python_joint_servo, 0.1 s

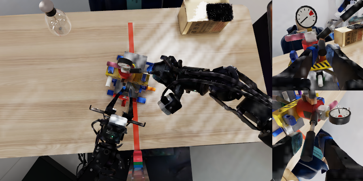R joints 47 58 -62 104 -37 30 23, 317 -56 241, 38 70 -60, 31 51 80, 25. L joints 15 -16 35 92 0 19 -27, 280 17 206, 92 -36 15, -34 -93 -16, 12. Camera 154 1 750, 22 -2 -98, -5 -100 1
right.servo_j([0.826, 1.005, -1.075, 1.820, -0.646, 0.526, 0.394])
right.gripper.move(0.025)
left.servo_j([0.265, -0.281, 0.613, 1.606, 0.004, 0.336, -0.477])
left.gripper.move(0.012)

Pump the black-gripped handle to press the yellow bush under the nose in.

right.servo_j([0.829, 1.005, -1.077, 1.821, -0.645, 0.525, 0.394])
left.servo_j([0.261, -0.314, 0.547, 1.581, -0.041, 0.325, -0.530])
left.gripper.move(0.000)
